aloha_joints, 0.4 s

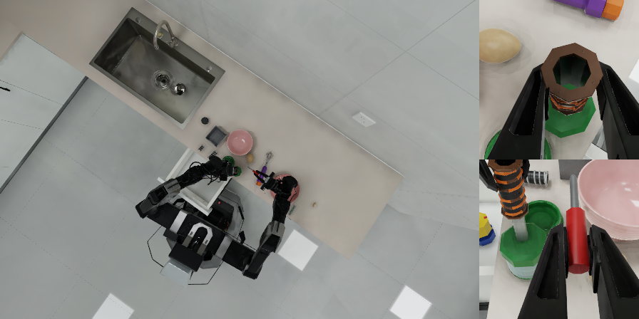R joints 12 136 -110 19 67 -43, 472 -100 188, 12 96 -26, 99 -13 0, 11. L joints -33 126 -99 12 -26 22, 430 0 160, 36 -73 -58, -90 -44 0, 25. Camera 422 -28 1478, 5 3 -100, 49 -87 0
[-0.574, 2.206, -1.723, 0.210, -0.452, 0.376, 0.27, 0.206, 2.382, -1.919, 0.333, 1.176, -0.749, 0.11]

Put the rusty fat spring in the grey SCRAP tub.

[-0.573, 2.202, -1.754, 0.235, -0.453, 0.378, 0.00, 0.206, 2.382, -1.919, 0.333, 1.176, -0.749, 0.00]
